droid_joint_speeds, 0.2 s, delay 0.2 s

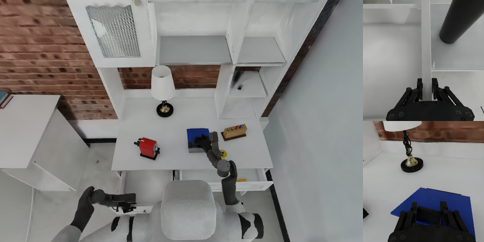R joints 0 10 -10 -125 18 50 1, 497 -104 167, 89 36 -29, 35 -93 -9, 40. L joints 71 62 -37 -119 -11 -6 -63, 163 279 -30, 0 -59 -81, -100 0 0, 15. Camera -96 25 1195, 57 -2 -82, -2 -100 1

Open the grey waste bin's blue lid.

[0.01, -0.01, 0.00, 0.00, 0.00, 0.02, -0.01, 0.26, 0.01, -0.02, -0.01, -0.01, 0.01, 0.00, 0.01, 0.45]
